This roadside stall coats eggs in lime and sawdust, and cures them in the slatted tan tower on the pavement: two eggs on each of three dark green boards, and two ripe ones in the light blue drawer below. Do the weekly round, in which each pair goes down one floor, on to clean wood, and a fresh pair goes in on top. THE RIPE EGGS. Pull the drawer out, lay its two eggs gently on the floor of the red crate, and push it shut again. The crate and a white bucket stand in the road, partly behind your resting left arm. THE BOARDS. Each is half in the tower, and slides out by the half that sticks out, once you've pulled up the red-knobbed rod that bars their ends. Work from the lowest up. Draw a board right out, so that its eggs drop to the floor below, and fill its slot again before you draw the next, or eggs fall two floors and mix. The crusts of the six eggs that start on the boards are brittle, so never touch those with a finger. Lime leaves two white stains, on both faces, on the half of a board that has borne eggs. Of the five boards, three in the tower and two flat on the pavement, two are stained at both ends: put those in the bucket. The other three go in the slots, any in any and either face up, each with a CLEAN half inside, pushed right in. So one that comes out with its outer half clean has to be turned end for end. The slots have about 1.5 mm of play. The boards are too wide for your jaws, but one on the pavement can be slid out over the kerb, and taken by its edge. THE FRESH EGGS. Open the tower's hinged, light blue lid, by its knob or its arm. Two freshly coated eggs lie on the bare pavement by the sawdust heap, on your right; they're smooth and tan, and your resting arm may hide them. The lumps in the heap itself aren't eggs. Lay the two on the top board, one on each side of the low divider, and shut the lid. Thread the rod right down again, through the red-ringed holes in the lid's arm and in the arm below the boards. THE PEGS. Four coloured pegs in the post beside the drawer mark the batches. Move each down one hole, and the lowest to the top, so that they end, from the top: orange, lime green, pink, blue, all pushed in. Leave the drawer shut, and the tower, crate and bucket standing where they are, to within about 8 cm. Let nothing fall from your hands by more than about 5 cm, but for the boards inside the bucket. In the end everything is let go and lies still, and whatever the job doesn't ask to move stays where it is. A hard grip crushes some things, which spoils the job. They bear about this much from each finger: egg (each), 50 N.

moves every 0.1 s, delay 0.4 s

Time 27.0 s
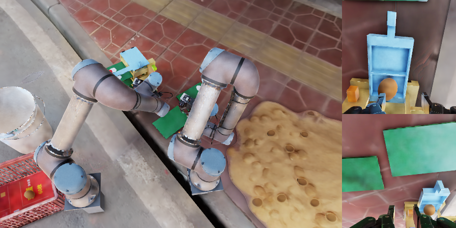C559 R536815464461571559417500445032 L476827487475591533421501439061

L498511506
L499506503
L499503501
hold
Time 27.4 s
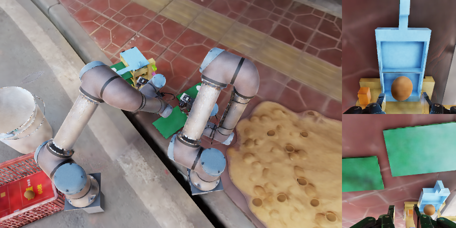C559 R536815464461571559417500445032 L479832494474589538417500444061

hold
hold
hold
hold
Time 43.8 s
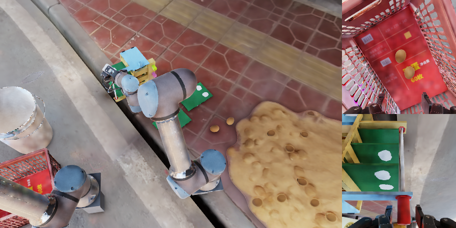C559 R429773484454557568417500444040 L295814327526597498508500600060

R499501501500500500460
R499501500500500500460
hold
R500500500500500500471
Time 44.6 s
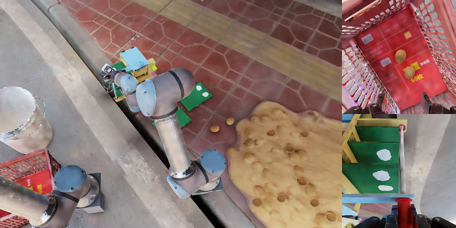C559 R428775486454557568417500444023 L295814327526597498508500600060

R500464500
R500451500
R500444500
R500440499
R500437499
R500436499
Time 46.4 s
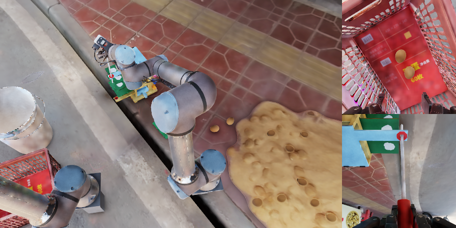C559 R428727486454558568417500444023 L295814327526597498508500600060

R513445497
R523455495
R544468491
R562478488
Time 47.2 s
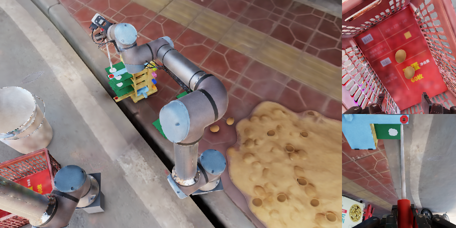C559 R433700485454557568417500444023 L295814327526597498508500600060

R567561532502494471490
R572572539502493466490
R575579542502490462490
R577583542501488460490
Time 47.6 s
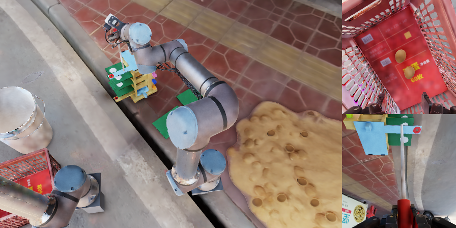C559 R448701484457559568417504444023 L295814327526597498508500600060

R579585542500484459490
R579586541499482458490
R579586540498479458490
R578586540498476457490
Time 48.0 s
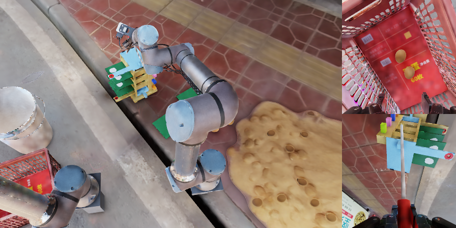C559 R464717493470568567425526440023 L295814327526597498508500600060

R576588540497473457490
R574589540496470456490
R571591541495467456490
R569593542494464456490
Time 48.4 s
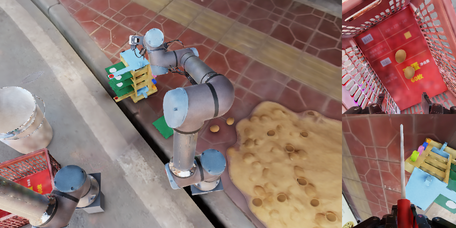C559 R483737503486576564447549430023 L295814327526597498508500600060

R564595542493462456490
R560596543493460456490
R555599542492458457490
R550602542492456457490
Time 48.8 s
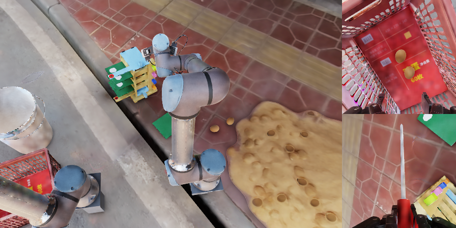C559 R500758513499580560486559421023 L295814327526597498508500600060

R544606540491455458490
R539608538490455458490
R532611534490455459490
R527613530490455460490
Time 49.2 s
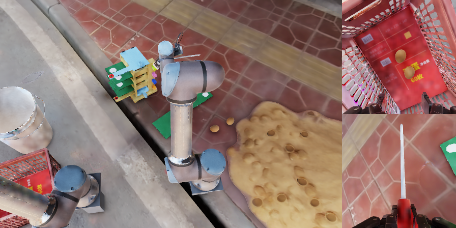C559 R515781523510582556533551420023 L295814327526597498508500600060

R521605524490460465490
R516596518491466470490
R511582511494476480490
R507571506496485487490
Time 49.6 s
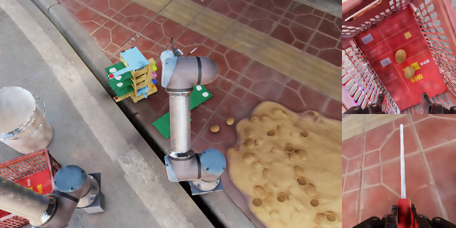C559 R524807532518582555574526438023 L295814327526597498508500600060

R504559503498492493490
R502550502499496497490
R502535501
R501522501
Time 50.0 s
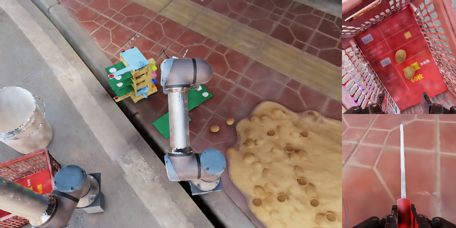C559 R528831537522581555593501462023 L295814327526597498508500600060

R501512500
R501506500
R501502500
hold
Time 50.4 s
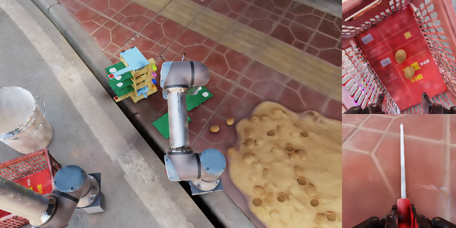C559 R529843538523580555594496467023 L295814327526597498508500600060

hold
hold
hold
hold
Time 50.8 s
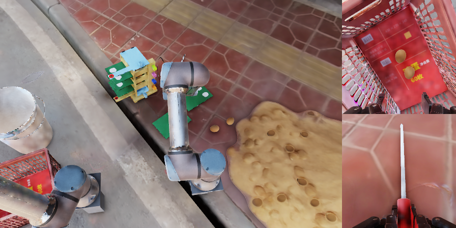C559 R529845538522580555594496467023 L295814327526597498508500600060

R500500500500500500520
R499500500500500500520
R496488492500500500520
R493477484500500500520
R490464476500500500517
R488455471
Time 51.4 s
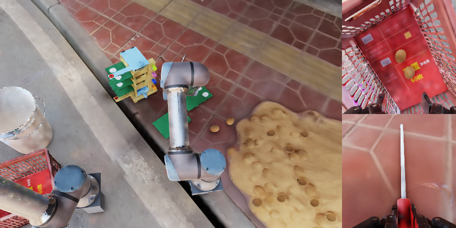C559 R529846538522580555594496467023 L295814327526597498508500600060

R495461472495503509500
R503468475491506517500
R504481469484509529500
R504490462478512538500
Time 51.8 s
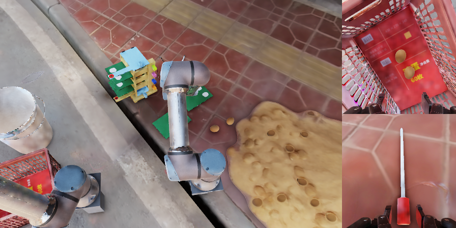C559 R528841535522581555594496467042 L295814327526597498508500600060

R492498451473515544500
R482503442470517548500
R469504434468518549500
R459503430467519549500
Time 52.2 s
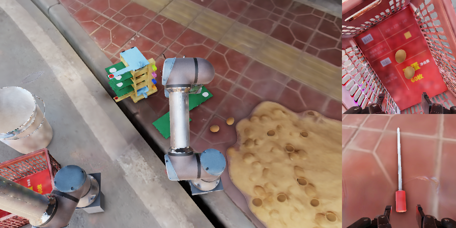C559 R527834528514586549593505464042 L295814327526597498508500600060

R449499428466520548500
R442495428465520547500
R437489430463521546470
R434484433462521545470
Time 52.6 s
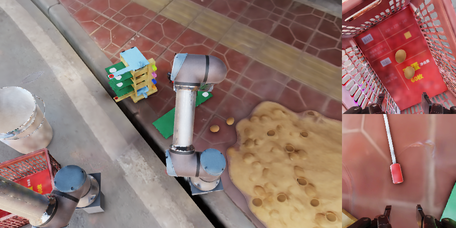C559 R524835515483595527581529448042 L295814327526597498508500600060

R433478439461521544470
R433473444461522544490
R434469451460522543482
R436466456459523542500
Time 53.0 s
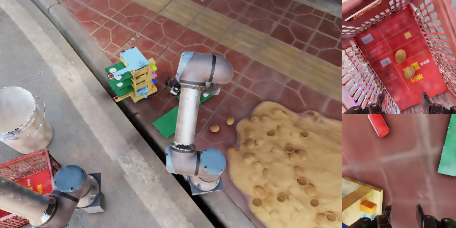C559 R510835498449586506556538427042 L295814327526597498508500600060

R440464465458523540500
R443463472457523539500
R448464481456523537500
R451466487456523536500
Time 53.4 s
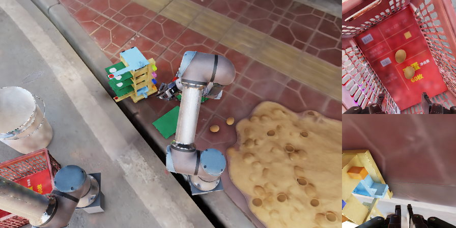C559 R494829484421561494529528408012 L295814327526597498508500600060

R457470495455524535500
R460473501454524534500
R465479508453525533500
R469485512453526532500
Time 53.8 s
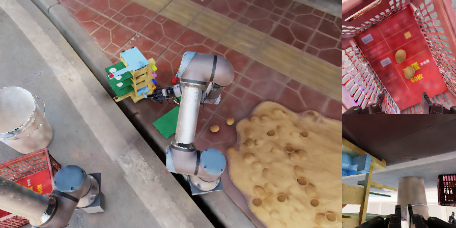C559 R480820476405530494506499400012 L295814327526597498508500600060

R474495517452527531500
R477503521451528530500
R482514523451529528500
R485523523451530526500
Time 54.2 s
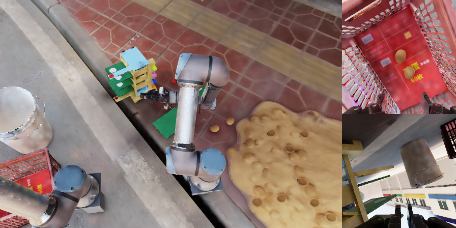C559 R469813476400501509492462408012 L295814327526597498508500600060

R488533521451531524500
R491542519452533523500
R494547514454534521500
R496551510456535519500
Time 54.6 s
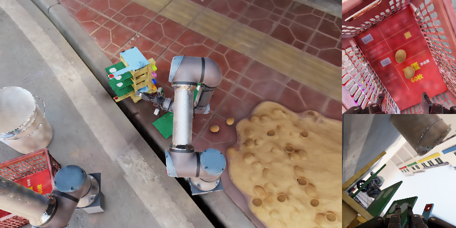C559 R463812481407484534488427433012 L295814327526597498508500600060

R498544504464531514500
R499537500472526511500
R500525498482518507500
R500516498489511504500
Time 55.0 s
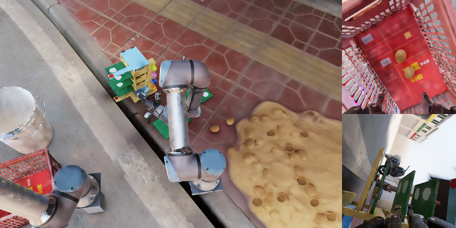C559 R461820486424487564492405470012 L295814327526597498508500600060

R500509498494506502500
R500505498497503501500
R500503499
hold
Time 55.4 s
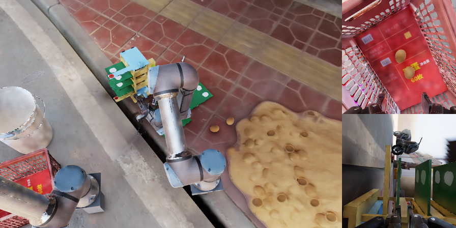C559 R460829487441498581499400497012 L295814327526597498508500600060

hold
hold
hold
hold
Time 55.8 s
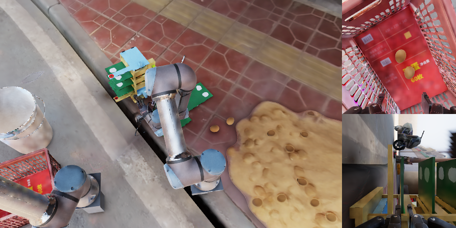C559 R460830487445500583500400500012 L295814327526597498508500600060

hold
R495499507
R492499515
R486499523
R482499529
R482499530
R483499528
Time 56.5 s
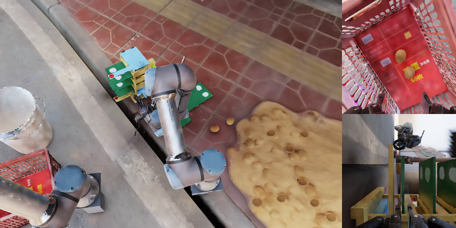C559 R460831487445500583500400500012 L295814327526597498508500600060

R484499525
R485500523
R487500520
R488500518
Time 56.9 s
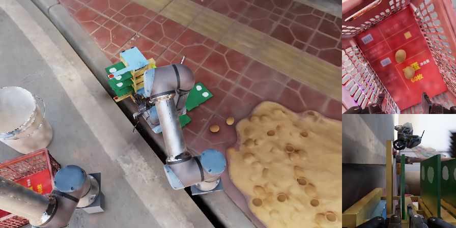C559 R456830493445500583500400500012 L295814327526597498508500600060

R492500513
R495500508
R497500504
R499500502
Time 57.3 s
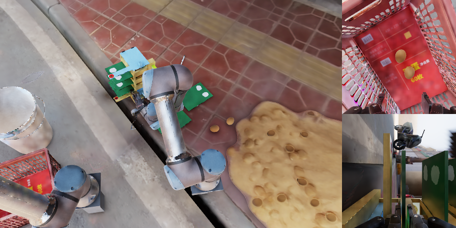C559 R453830499445500583500400500012 L295814327526597498508500600060

hold
hold
R500500500500500500488
R500500499500500500488
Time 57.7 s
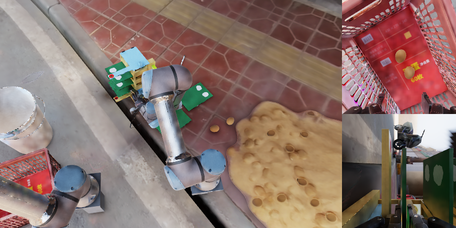C559 R451830501445500583500400500012 L295814327526597498508500600060

R500500499500500500488
hold
R501500499500500500493
R501500499500500500493
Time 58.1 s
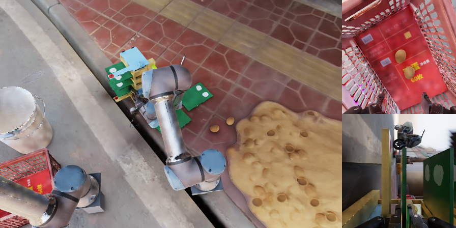C559 R451830501445500583500400500012 L295814327526597498508500600060

R500500500500500500493
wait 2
R493500495 L503500502503507499500
R485500490 L506500504506515499500
R475500483 L511500507511526498500
R468500479 L515500509515535497500
R463500476 L518500512519544498500
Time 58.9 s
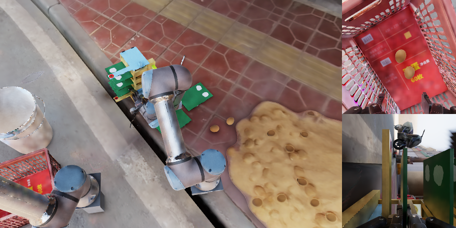C559 R451831501445500583500400500008 L295814327526597498508500600060

R460500474 L520500514522550498500
R459500473 L522500515524554498500
R459500472 L523500517526556499500
R453499468 L523499518527556500500
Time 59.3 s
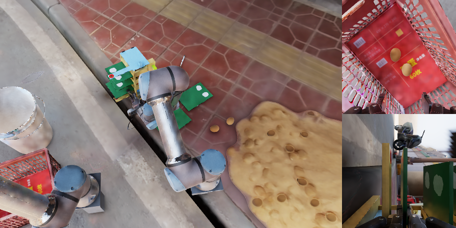C559 R446831498445500583500400500008 L297814328527596500526492596060

R447499464 L524499519528556500500
R433499455 L524499520528556501500
R421498447 L525498520529556502500
R413498441 L525498521530556503500
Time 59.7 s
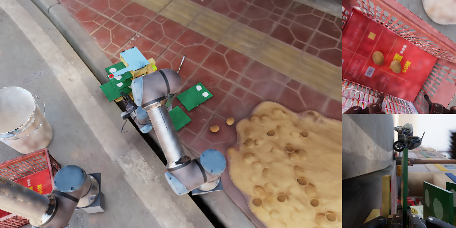C559 R437831491445500583500400500008 L303814332530595506563475573060

R408498438 L525498521530556504500
R420498445498500503493 L525498522531555505500
R432498453496500506493 L525497522532555506500
R453498467489500516493 L526497523532554507500
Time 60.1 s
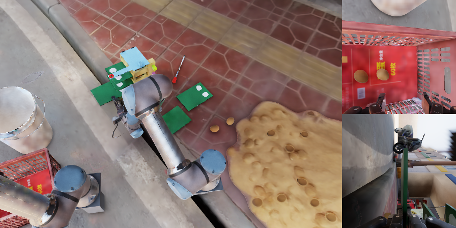C559 R422830481445500583500400500008 L308813336535593513588463529060

R469499479483500526493 L526496523533553507500
R482499488473500540493 L526496523534553508500
R490500494465500552493 L526495524535552509500
R494500497458500561493 L526495524535552510500
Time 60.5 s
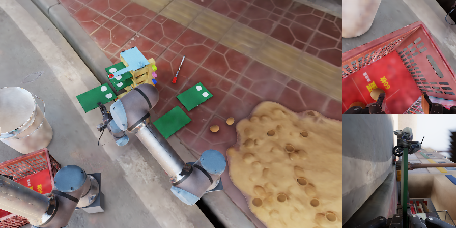C559 R402830468445500583502400502008 L314813341539590519591465477060

R496500498455500567493 L526495524536551510500
R497500499453500570493 L527494524537550511500
R498500499452500571493 L527494524538550511500
R499499500452500572493 L527493524538549512500
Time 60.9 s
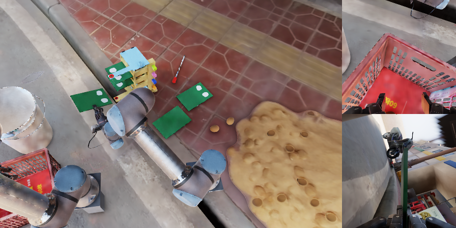C559 R396830464445500583531407521008 L320812347544586526572483433060

R500499501451500572493 L527493525539548513500
R502499502451500573493 L527492525540547514500
R504500504450500573493 L526492525541546515500
R506500505450500574493 L526491524542545515500
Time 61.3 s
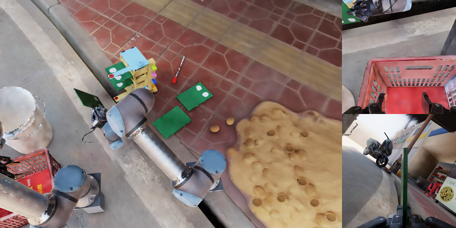C559 R396830464444501583573452549008 L326811352549581532537513408060

R507500506450500574493 L526491524542544516500
R507499506450500574493 L526490524543543517500
R507498507450500575493 L527490524543542517500
R507498507454500569493 L527490523544541518500
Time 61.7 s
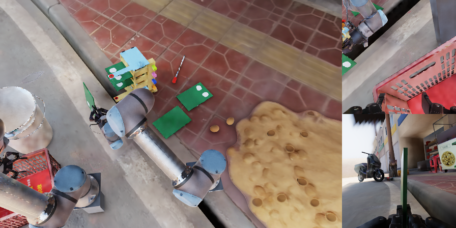C559 R396830464444501583581520555008 L333809358554575537497546411060

R507497507458500563493 L526490523545541518500
R515497512466500550493 L526490523546540519500
R523497517474500539493 L526490523546539519500
R544498532483500525493 L526490522547537520500
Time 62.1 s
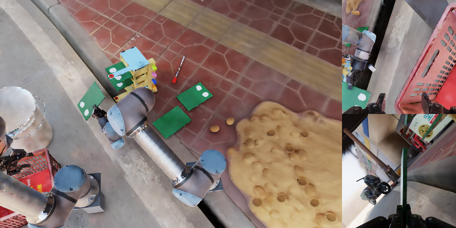C559 R398831465444501583552578534008 L339807364559569542461570440060

R563498545490500516493 L525489522547536520500
R576499554495500509493 L525489522548534521466
R584499559498500504493 L525489522549533522466
R574498551 L524489521550532522466
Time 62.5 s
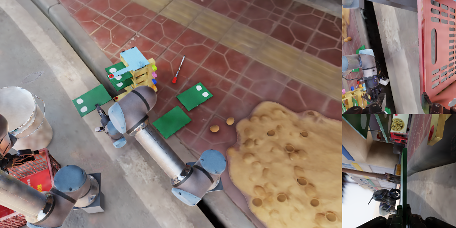C559 R401831467444501583511599506008 L345804369564561546437576486060

R562498543 L524489521550531523490
R542498529 L523489520549529523480
R526498518 L522489520548527523500
R514497510 L526486526542520514500
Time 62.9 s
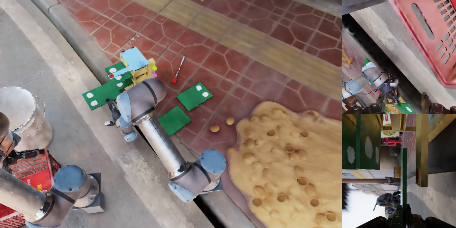C559 R418831479444501583501600500008 L351802375568553550428560535053

R506497505 L531483532535514506500
R503497503 L542475548526504490500
R501497502 L552469562518497477500
R500498502 L557469576509491465500
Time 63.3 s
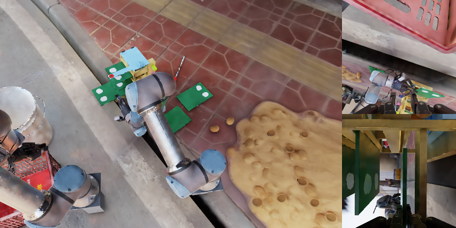C559 R430831487444501583501600500008 L356799380572545553433524570026

R500498501 L558471586503487458500
L555484595495484455500
L551498600488483455500
L546520602482482459500
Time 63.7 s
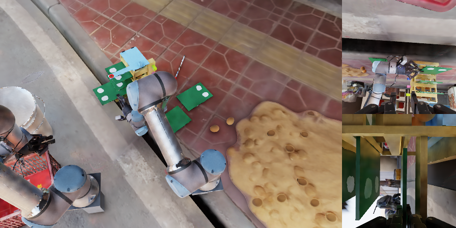C559 R431831487444500583501600500008 L366793390577529557439508579026

L542539603478483465500
L537553595476485472500
L533561586476487477500
L530566577471490475500
